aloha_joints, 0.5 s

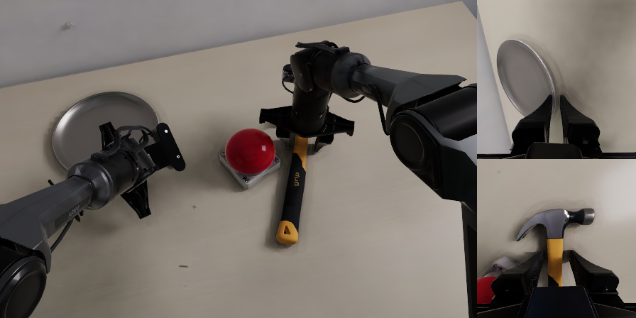R joints 3 131 -91 -5 53 38, 438 -237 13, 6 -5 -100, -42 -91 2, 48. L joints -35 131 -85 38 36 13, 451 94 18, 48 14 -86, -84 -19 -50, 14. Camera 14 -4 710, 51 -13 -85, -25 -97 0
[-0.605, 2.287, -1.484, 0.665, 0.632, 0.228, 0.14, 0.060, 2.281, -1.583, -0.084, 0.918, 0.664, 0.48]

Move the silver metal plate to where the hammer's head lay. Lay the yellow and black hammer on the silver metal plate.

[-0.601, 2.307, -1.487, 0.677, 0.612, 0.197, 0.00, 0.062, 2.283, -1.563, -0.088, 0.880, 0.671, 0.00]
